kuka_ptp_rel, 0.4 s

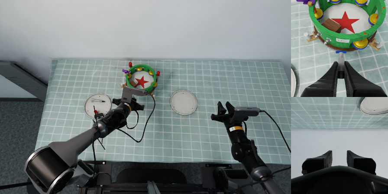R joints 1 58 -12 7 -19 -6, 293 -295 171, 92 0 -39, 0 100 0, 29. L joints -38 87 -43 50 18 -68, 332 123 116, 64 -14 -76, -23 -97 -1, 9. Camera 36 50 851, 39 1 -92, 2 -100 0

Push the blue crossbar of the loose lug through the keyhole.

R: GRIP(30.0)
L: PTP_REL {A1 0.22, A2 0.55, A3 -0.70, A4 -0.24, A5 -0.16, A6 0.20}
L: GRIP(0.0)
